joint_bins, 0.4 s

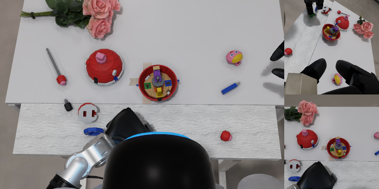R joints -59 -90 82 23 51 -44 -2, 300 -250 204, 12 82 -55, 89 15 43, 16, tips -8 66 125, -12 89 122, -48 36 55. L joints 1 31 -25 -22 87 -20 -7, 190 74 36, 8 2 -100, 41 -91 2, 10, tips 16 77 121, 16 92 126, 51 47 52. Camera -1 2 845, 35 5 -93, -1 -100 -6

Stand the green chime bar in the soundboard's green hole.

128 128 128 128 128 128 128 58 128 128 128 128 128 128 128 128 128 128 142 166 126 48 123 120 0 128 128 128 128 128 128 128 128 128
